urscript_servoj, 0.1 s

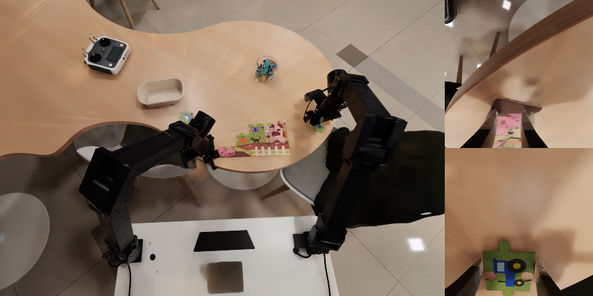R joints -12 130 104 -62 0 -27, 439 -396 12, 0 0 -100, 27 -96 0, 50. L joints -38 112 74 -33 11 -146, 327 22 15, 11 -32 -94, 95 32 0, 23. Camera 11 -4 805, 39 -1 -92, -4 -100 -1
servoj([-0.2117, 2.2628, 1.8231, -1.0780, -0.0022, -0.4739]) # right
rq_move(111) # right
servoj([-0.6566, 1.9509, 1.2844, -0.5692, 0.1835, -2.5538]) # left
rq_move(189) # left

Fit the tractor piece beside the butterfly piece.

servoj([-0.2117, 2.2627, 1.8239, -1.0791, -0.0024, -0.4739]) # right
rq_move(141) # right
rq_move(190) # left
